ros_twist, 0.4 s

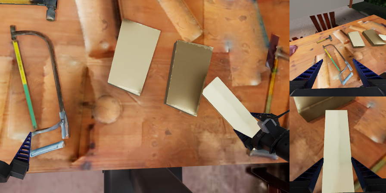R 247 -305 16, 43 40 -81, 68 -73 0, 88. L 263 420 284, 77 -28 -58, -38 -92 -7, 103. Camera 297 200 850, 6 -16 -99, -1 -99 15

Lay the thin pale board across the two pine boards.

right_twist: {linear: {x: 0.017, y: 0.045, z: 0.131}, angular: {x: 0.14, y: 0.07, z: -0.07}}
right_gripper: {position: 0.046}
left_twist: {linear: {x: 0.165, y: -0.028, z: -0.076}, angular: {x: 0.54, y: -0.20, z: -0.01}}
left_gripper: {position: 0.103}
